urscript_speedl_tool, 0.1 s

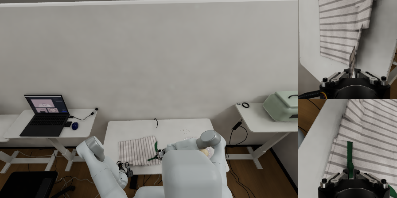R 39 1334 537, -42 89 16, -32 -31 90, 11. L -273 1283 458, -22 75 63, 18 66 -73, 12. Camera 1356, -1 72 70, 100 2 0

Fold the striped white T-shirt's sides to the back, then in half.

speedl(in_tool([0.059, -0.060, -0.127, -0.24, -0.32, 0.09]), a=5) # right
rq_move(255) # right
speedl(in_tool([0.002, -0.029, 0.002, -0.16, -0.16, 0.01]), a=5) # left
rq_move(255) # left
